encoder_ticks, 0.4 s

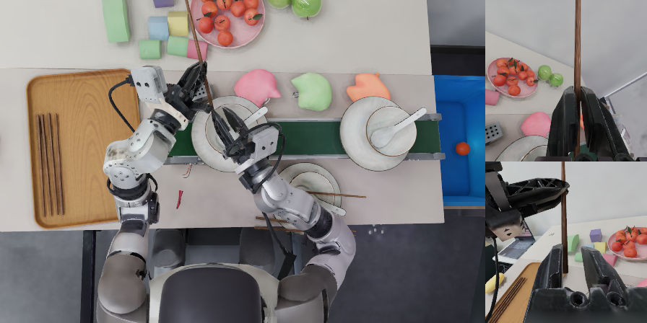R joints -34 -37 24 -38 76 22 -34, 326 -9 269, 83 55 -4, 49 -78 -39, 17. L joints -56 9 11 -14 -89 56 56, 398 24 317, 87 -46 -17, -26 -72 65, 5. Camera 162 1 934, 12 -8 -99, 0 -100 8
1666,1623,2319,1612,2909,2299,1665,17,1409,2147,2176,1886,1031,2684,2688,5

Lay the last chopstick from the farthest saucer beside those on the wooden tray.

1714,1587,2289,1567,2927,2293,1673,18,1462,2227,2215,1906,1002,2741,2634,0
